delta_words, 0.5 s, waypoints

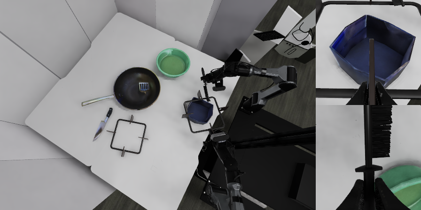R 302 896 447, -25 95 19, -95 -21 -21, 11. L 301 891 124, -14 59 80, 98 -1 18, 4. Camera 1095, 0 95 30, 100 0 0

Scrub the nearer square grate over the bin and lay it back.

R left 52 up 6 away 7 ccw 1 close 11 L up 1 tipaway 0 close 4
